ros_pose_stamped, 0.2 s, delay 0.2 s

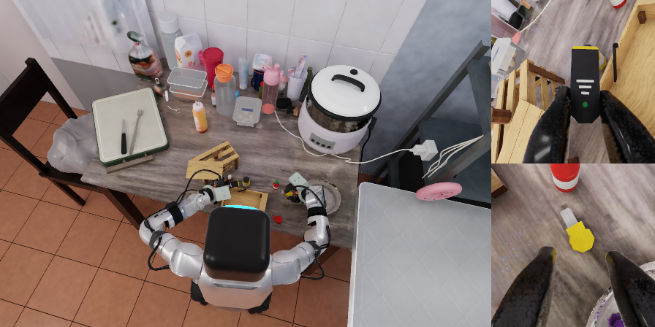R 362 -213 43, 38 37 -85, 70 -71 0, 41. L 350 65 108, 64 -58 -51, -74 -28 -61, 24. Camera -176 -20 1191, 51 1 -86, 6 -100 2
right_pose: {position: {x: 0.3619, y: -0.2131, z: 0.0435}, orientation: {x: -0.889, y: -0.366, z: -0.256, w: 0.105}}
right_gripper: {position: 0.0407}
left_pose: {position: {x: 0.3500, y: 0.0646, z: 0.1076}, orientation: {x: -0.628, y: 0.598, z: -0.497, w: 0.016}}
left_gripper: {position: 0.0236}

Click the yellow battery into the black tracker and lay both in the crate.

right_pose: {position: {x: 0.3620, y: -0.2130, z: 0.0437}, orientation: {x: -0.889, y: -0.366, z: -0.256, w: 0.105}}
right_gripper: {position: 0.0415}
left_pose: {position: {x: 0.3559, y: 0.0573, z: 0.1116}, orientation: {x: -0.609, y: 0.610, z: -0.506, w: 0.026}}
left_gripper: {position: 0.0000}
